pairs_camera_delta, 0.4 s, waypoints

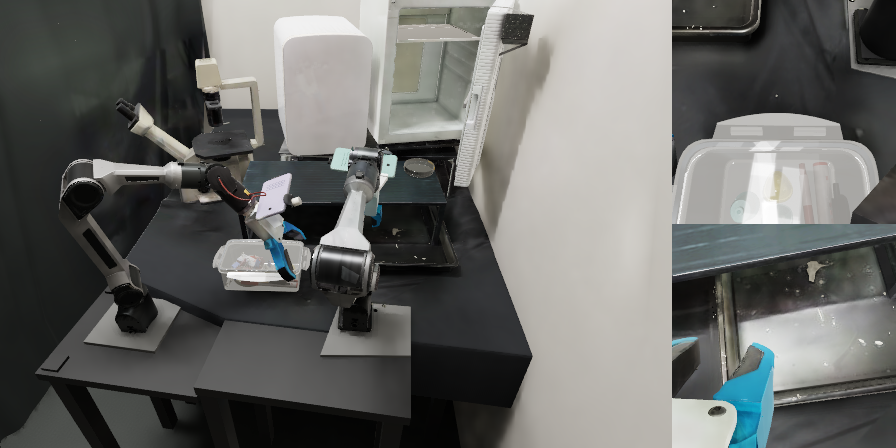R 75 -10 1113, 11 33 94, 98 12 -16, 41. L -96 95 1103, 61 65 45, -2 58 -81, 125. Camera 786, 1 -81 -58

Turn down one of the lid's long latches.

R: position x=+0 y=+0 z=+0 grip=+1 | L: position x=+0 y=-10 z=-6 rotation rx=+0.4 ry=+0.0 rz=-0.4 grip=+1
